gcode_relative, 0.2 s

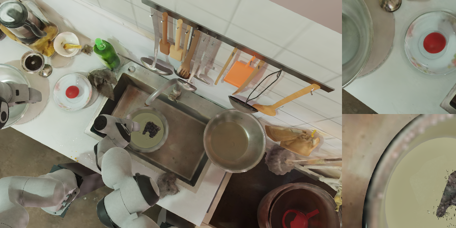R 382 170 129, 11 -21 -97, 44 -87 24, 75. L 281 519 522, 0 0 -100, 58 -82 0, 77. Camera 364 -106 1629, 13 6 -99, 45 -89 0

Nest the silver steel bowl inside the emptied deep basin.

T1 G91 G1 X-0.1 Y0.2 Z0.4 A0.0 B0.0 C0.0 S75.8
T2 G91 G1 X0.0 Y0.0 Z0.0 A0.0 B0.0 C0.0 S77.7
